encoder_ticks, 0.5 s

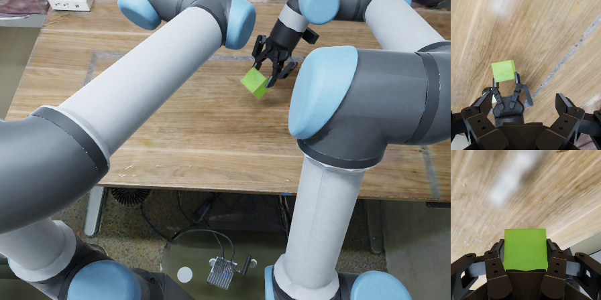R joints -183 -59 83 -88 -68 43, 578 -52 141, -38 39 -84, -77 -64 5, 50. L joints -207 -82 95 -120 -101 -149, 580 52 309, 17 -30 -94, 87 50 0, 85. Camera -46 26 914, 45 2 -89, 4 -100 0
-31,1373,2990,1048,1273,2538,50,-306,1115,3134,678,900,358,85

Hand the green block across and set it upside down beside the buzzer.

1,1308,3194,699,1015,2624,11,-306,1115,3134,678,900,358,85
